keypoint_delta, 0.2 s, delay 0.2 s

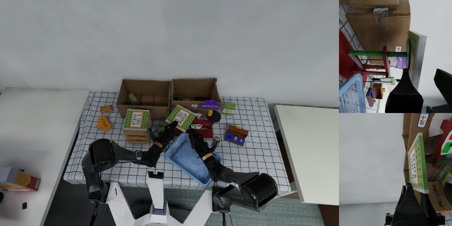R 127 836 415, -45 7 89, 3 100 -6, 51. L 42 837 461, 56 6 83, 3 -100 4, 43. Camera 1026, 1 84 54, 100 -2 0

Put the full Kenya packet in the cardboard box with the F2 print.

R500500500500495500500505500 L506503509499546498502460501
